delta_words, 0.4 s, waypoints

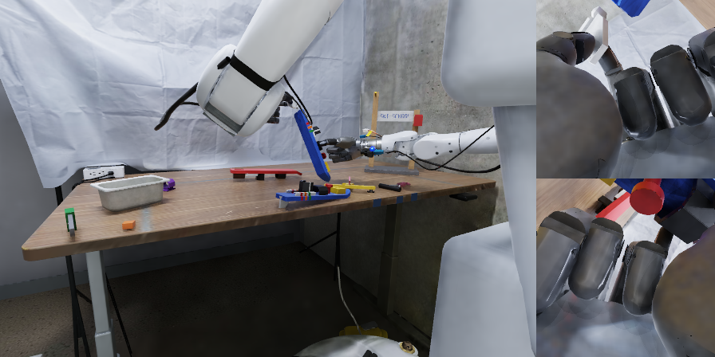R 169 89 978, -87 25 -43, 35 -32 -88, 41, tips -73 -140 220, -72 -192 221, -31 -144 124, -10 -148 122, 4 -150 111. L 75 -60 998, 91 -2 41, -37 39 84, 3, tips -43 154 219, -43 165 219, -23 143 133, -3 147 129, 11 154 117. Camera 228, 0 20 98, 100 0 0

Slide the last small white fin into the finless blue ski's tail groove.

R tipaway 0 close 41i500500500 L down 4 tipaway 0 close 3t500500500i500500500m500500500
